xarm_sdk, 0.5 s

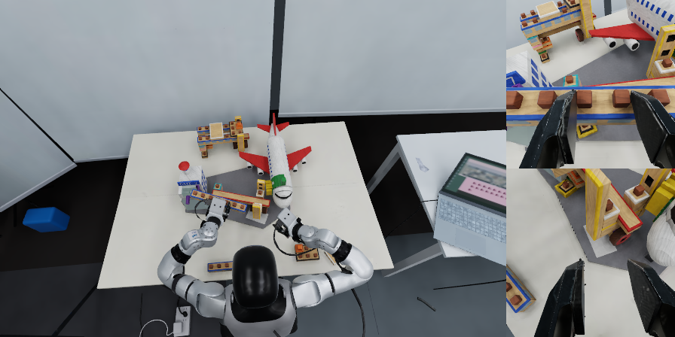R 264 -101 178, 58 53 -62, 69 -72 3, 36. L 351 106 220, 88 -25 -39, -34 -93 -16, 45. Camera -83 6 1153, 52 -3 -85, -9 -100 -2
right.set_servo_cartesian([264.3, -100.6, 177.9, 177.2, -51.8, 45.9])
right.set_gripper_position(380)
left.set_servo_cartesian([350.7, 106.4, 220.1, -157.7, -65.0, -40.4])
left.set_gripper_position(483)

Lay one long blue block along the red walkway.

right.set_servo_cartesian([264.3, -100.6, 178.0, 177.2, -51.8, 45.9])
right.set_gripper_position(386)
left.set_servo_cartesian([402.3, 81.3, 246.0, -168.3, -58.2, -25.1])
left.set_gripper_position(344)
